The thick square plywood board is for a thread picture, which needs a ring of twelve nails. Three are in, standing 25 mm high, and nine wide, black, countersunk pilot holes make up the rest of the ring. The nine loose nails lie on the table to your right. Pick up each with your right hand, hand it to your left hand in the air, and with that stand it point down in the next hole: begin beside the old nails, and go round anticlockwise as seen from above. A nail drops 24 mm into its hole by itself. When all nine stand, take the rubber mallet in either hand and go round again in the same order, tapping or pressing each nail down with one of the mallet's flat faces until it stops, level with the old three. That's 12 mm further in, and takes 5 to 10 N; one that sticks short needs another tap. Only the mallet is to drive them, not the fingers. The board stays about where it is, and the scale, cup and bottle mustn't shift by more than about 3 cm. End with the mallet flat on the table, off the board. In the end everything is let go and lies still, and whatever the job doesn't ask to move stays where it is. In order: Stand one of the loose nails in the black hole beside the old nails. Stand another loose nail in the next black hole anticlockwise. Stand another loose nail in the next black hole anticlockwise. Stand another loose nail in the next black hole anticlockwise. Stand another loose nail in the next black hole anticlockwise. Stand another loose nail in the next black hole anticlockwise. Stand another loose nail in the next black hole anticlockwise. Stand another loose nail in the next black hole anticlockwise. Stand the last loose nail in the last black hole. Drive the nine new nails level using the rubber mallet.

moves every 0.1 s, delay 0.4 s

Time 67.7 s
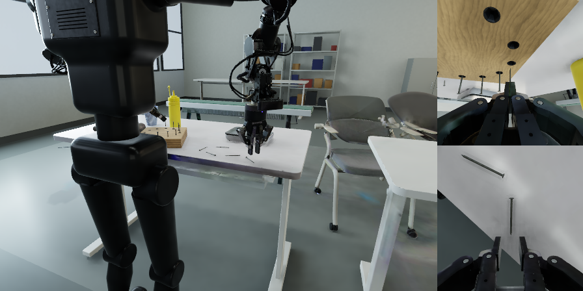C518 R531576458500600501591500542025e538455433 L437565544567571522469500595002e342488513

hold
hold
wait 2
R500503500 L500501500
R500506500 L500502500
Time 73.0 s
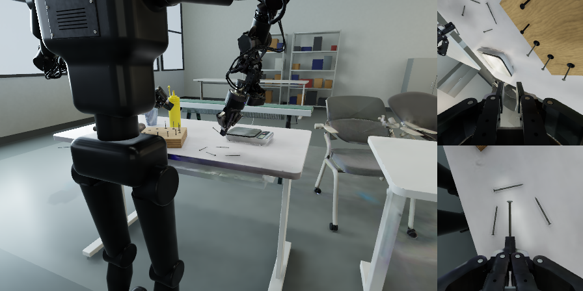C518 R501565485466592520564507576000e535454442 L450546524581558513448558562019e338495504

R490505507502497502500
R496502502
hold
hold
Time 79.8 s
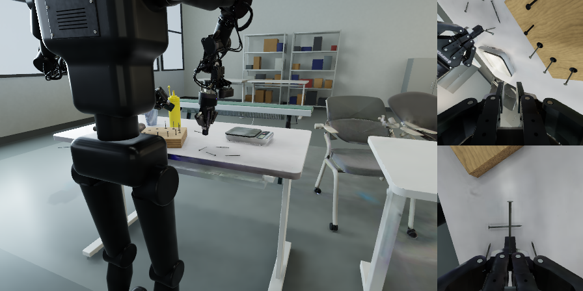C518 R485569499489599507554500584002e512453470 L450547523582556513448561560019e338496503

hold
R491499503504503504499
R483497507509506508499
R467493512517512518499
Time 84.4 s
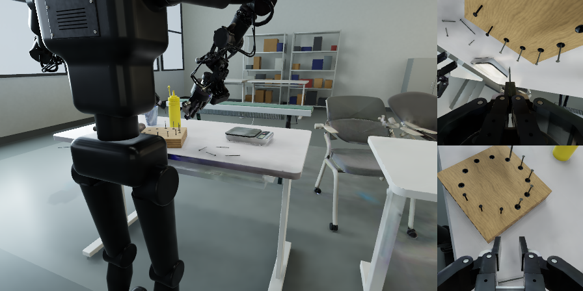C518 R472553502461580545562487577025e529453454 L438548533576564513458532585002e333486508

R548530466485478478500 L497526504504504502499
R536532476486480482500 L500519500
R525532482487483486500 L501512498
R513524489492490492500 L501506499
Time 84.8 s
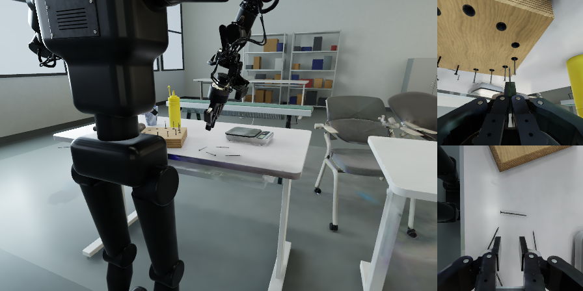C518 R493561485479595524536485592025e529446452 L427557541569571516475502597002e332482511

R505516495496496497500 L500503499
R502508497
R501503498
R501501498
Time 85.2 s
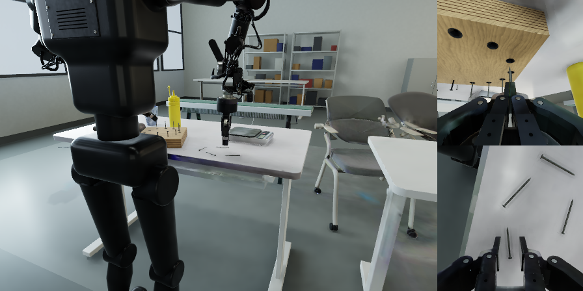C518 R506573476498600503508498600025e522450461 L427564542568571516477500597002e335484511

R501501499
R501501499
R501501498
R501501498
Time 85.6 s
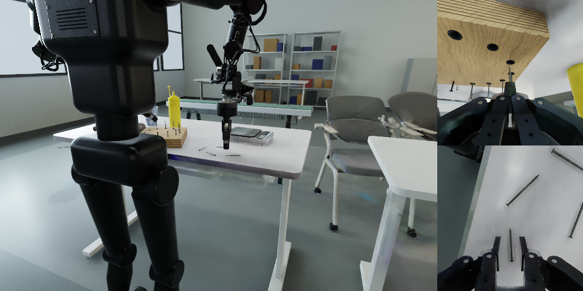C518 R507576476500600500506500600025e521453463 L427564542569571516477500597002e335485511

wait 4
R500503501 L500501500
R500506501 L500502500
R499505500 L500502500
R499505500 L500502500
R499506501 L500503500
R499505501 L500503500
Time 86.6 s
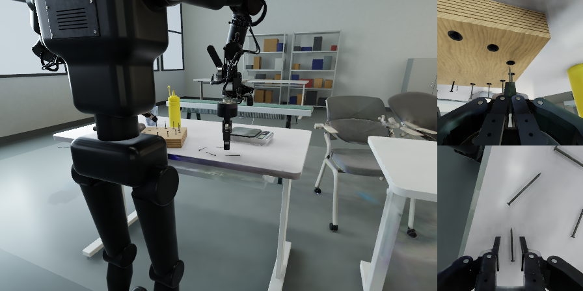C518 R507577475500600500506500600025e521453463 L427565542569571516477500597002e335485511

R499505501 L501503500
R499506501 L501503500
R498505501
R498505501 L500502500
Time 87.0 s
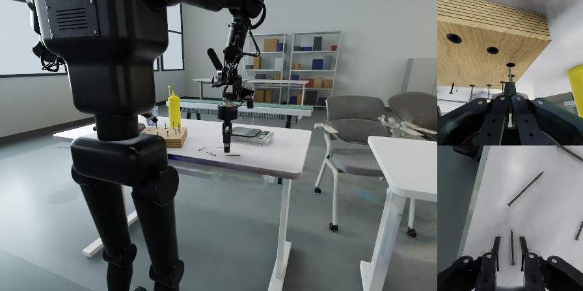C518 R507579475500600500506500600025e520456464 L427566542569571516477500597002e335485511

R498506501 L500503500
R499505501 L500502500
R498504501 L500502500
R498504501 L500503500
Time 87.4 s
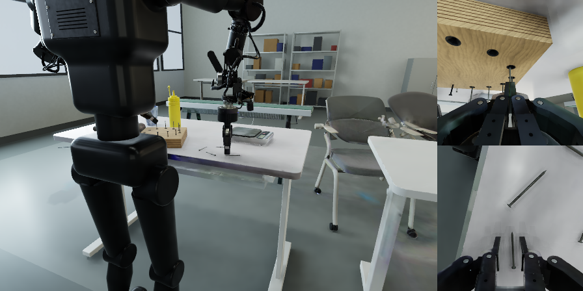C518 R507582475500600500506500600025e520458464 L427567542569571516477500597002e336486511

R498504501 L500502499
R498503502 L500501499
R498501501
R498500501
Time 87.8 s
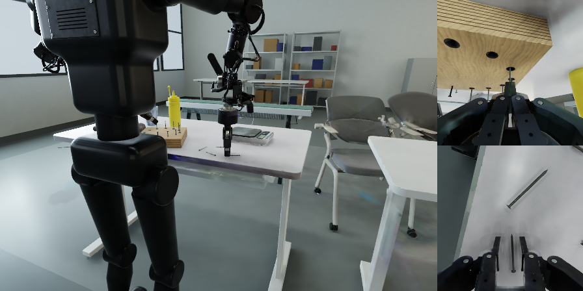C518 R508583475500600500506500600025e520459464 L427567542569571516477500597002e336486510

hold
hold
hold
hold
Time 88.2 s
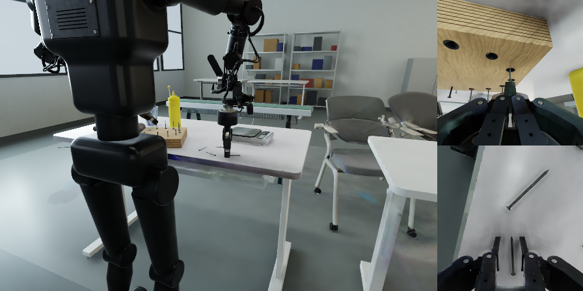C518 R507584475500600500506500600025e519460464 L427568542569571516477500597002e336487510

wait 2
R500500500500500499475 L500501500500500500519
R500500500500500499475 L500501500500500500519
R500500500500500500487 L500500501500500500514
L500499502
L500499502
L500499501
hold
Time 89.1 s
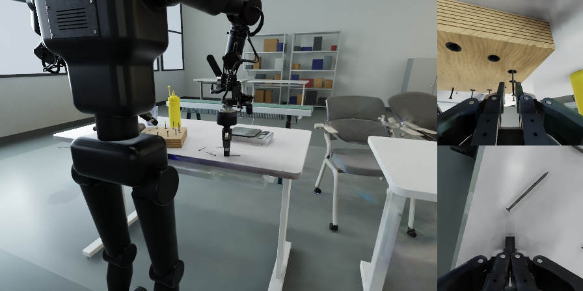C518 R507584475500600500506500600001e519460464 L427568541568571516477500597018e336487510

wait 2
L501495500
L502491499
R500492501500499500500 L507479493497497498500
R499485501500498499500 L512469488494494496500
R493472509501492497500 L520465479487489493500
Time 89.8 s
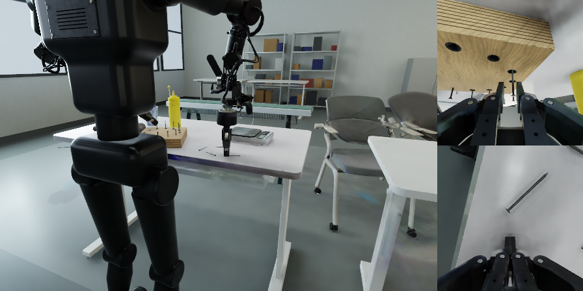C518 R507584475500600500506500600002e519460464 L427568541569571516477500597019e336487510

R487461515502486496500 L525467473482485491500
R477462529503478495500 L531473469479484489500
R470469537503473493500 L534478467477483488500
R463485542503472492500 L531487472476485488500
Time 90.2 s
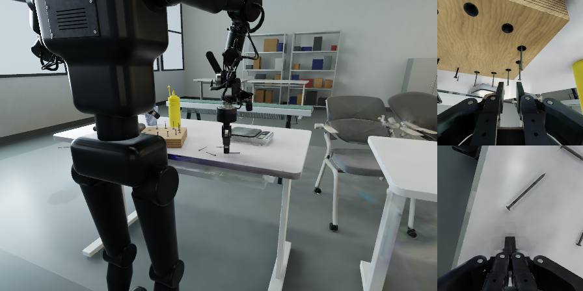C518 R506580476501600500503500600002e518456465 L432558538571569516470508595019e334485510

R462498541502474492500 L528494476477486489500
R471506531501481495500e474515514 L518501487483489492500
R479508521500487497500e488517506 L512503491489494494500
R490507507499495499500 L505503497494497498500
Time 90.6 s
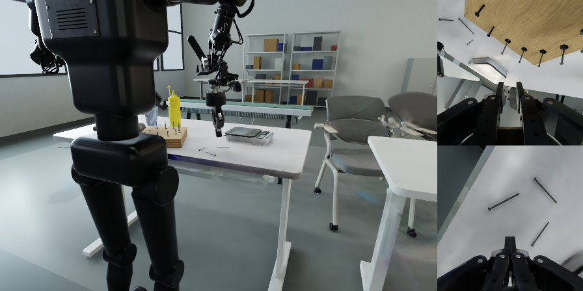C518 R498567487510599505473498596002e509446471 L443547528577562515452540578019e335491506

R494503501 L502501498
R498501499
R498500499
R498500499
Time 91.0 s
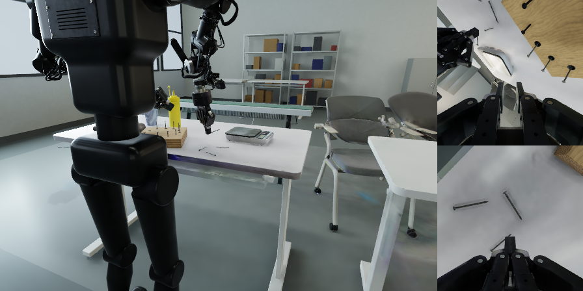C518 R489569498515598509451500587002e499449477 L450547524581557513448560562019e338497502

R498501499
R498501499
hold
hold
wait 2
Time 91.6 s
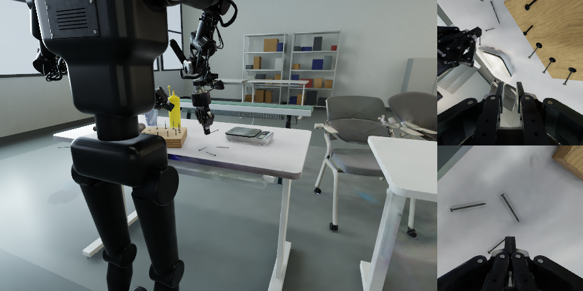C518 R488569498515598509450500586002e498450477 L450547524581557512448561560019e338497502

R496499502502493501500
R491497504504486503500
R484495507507473505500
R479493511511463507500e514494494
R477492510514459506500e516498494
R475494509517459506500
R476495509520458502500
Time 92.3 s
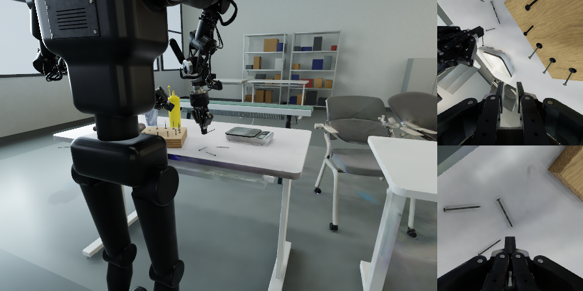C518 R485569499511599513441496580002e498449477 L450547523581557512448561560019e338497502

R477495509522458500500
R476496508525460498500e502518500
R479496509528462496500e503523499
R480493512527469496500
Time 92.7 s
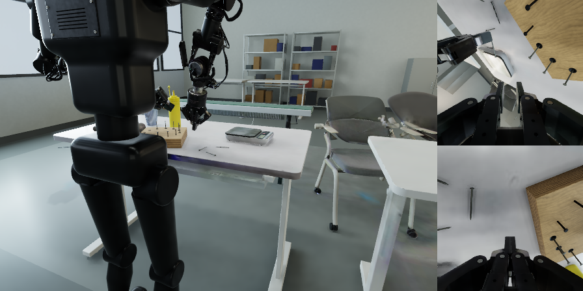C518 R473566505485592537405476521002e501448476 L450547523581557512448561560019e338497502

R478490514525473495500
R477484516517483497500
R482479520510493499500e507494497
R485479517505496499500e508489497
